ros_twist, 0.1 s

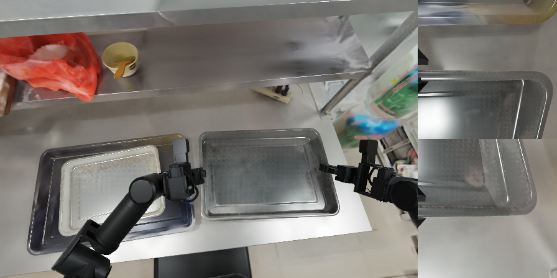R 376 -503 99, 50 28 -82, -4 -94 -34, 13. L 393 -22 98, 32 -33 -89, -3 -94 33, 13. Camera 181 -16 909, 40 -6 -92, -9 -100 2

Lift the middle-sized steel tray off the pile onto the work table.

right_twist: {linear: {x: 0.014, y: -0.034, z: -0.094}, angular: {x: 0.00, y: -0.04, z: -0.02}}
right_gripper: {position: 0.000}
left_twist: {linear: {x: 0.014, y: -0.032, z: -0.093}, angular: {x: -0.01, y: -0.05, z: 0.00}}
left_gripper: {position: 0.000}
